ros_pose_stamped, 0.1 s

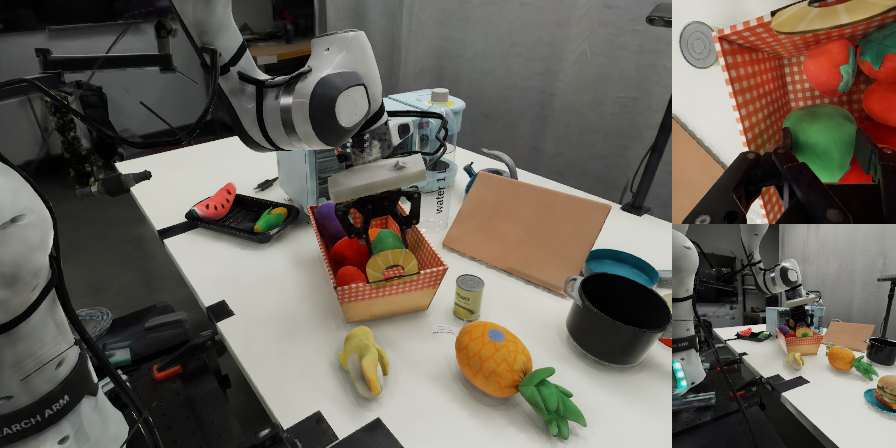R 514 38 86, 17 -13 -98, -82 53 -22, 55. Camera 104 -456 497, 46 74 -50, 84 -55 -4
pose: {position: {x: 0.5142, y: 0.0377, z: 0.0862}, orientation: {x: -0.476, y: 0.873, z: -0.099, w: 0.044}}
gripper: {position: 0.0552}

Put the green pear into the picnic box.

pose: {position: {x: 0.5174, y: 0.0354, z: 0.0732}, orientation: {x: -0.474, y: 0.873, z: -0.100, w: 0.055}}
gripper: {position: 0.0150}
